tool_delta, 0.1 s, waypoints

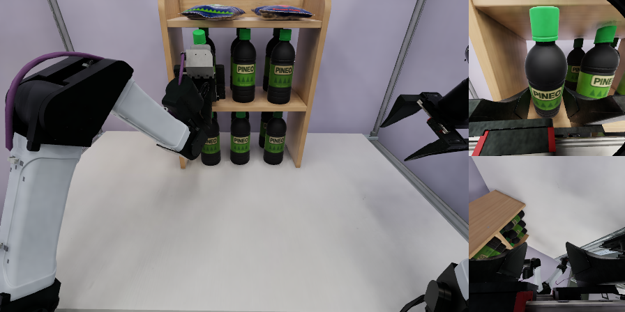R 357 240 441, -21 90 37, 21 41 -89, 87. L -84 164 666, -3 -48 88, 100 -1 3, 66. Camera 459, 0 54 84, 100 -1 0

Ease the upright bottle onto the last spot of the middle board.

R500499500499500500500 L466500498499470504459
